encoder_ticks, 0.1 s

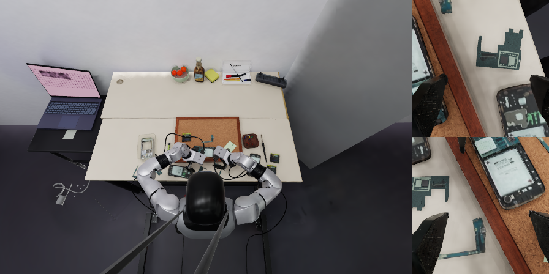R joints -50 -55 41 -21 53 57 20, 277 -52 63, 26 60 -76, 91 -42 -2, 77. L joints -70 53 -68 -5 -21 26 -66, 249 55 54, -17 -42 -89, -94 34 2, 78. Camera -46 -2 1002, 44 1 -90, 1 -100 -1
1482,1419,2519,1810,2655,2694,2278,77,1253,2648,1269,1991,1805,2349,1297,78

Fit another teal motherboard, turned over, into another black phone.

1481,1416,2514,1805,2655,2696,2272,79,1249,2647,1246,1942,1828,2379,1308,79
